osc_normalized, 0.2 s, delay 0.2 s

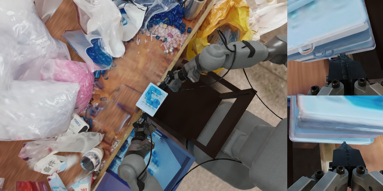R 547 15 57, 40 59 -70, 90 -11 41, 0. L 533 159 50, 26 -62 -74, -91 9 -40, 0. Camera 546 129 959, 4 -4 -100, -83 -55 -1

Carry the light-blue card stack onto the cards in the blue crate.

[-0.076, 0.107, -0.013, -0.002, 0.009, 0.024, 1.00, -0.081, 0.104, -0.013, 0.001, 0.007, 0.018, 0.99]
